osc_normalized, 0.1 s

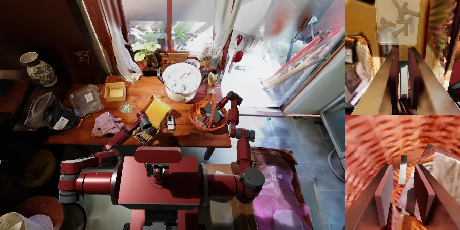R 546 -302 53, -38 55 -74, 85 52 -6, 21. L 444 131 63, 5 -5 -100, -59 -80 1, 8. Camera -160 -45 1350, 51 0 -86, 1 -100 1

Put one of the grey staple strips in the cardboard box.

[0.004, -0.001, 0.001, 0.000, 0.000, 0.000, 0.55, 0.000, 0.000, 0.000, 0.004, 0.000, -0.002, 1.00]
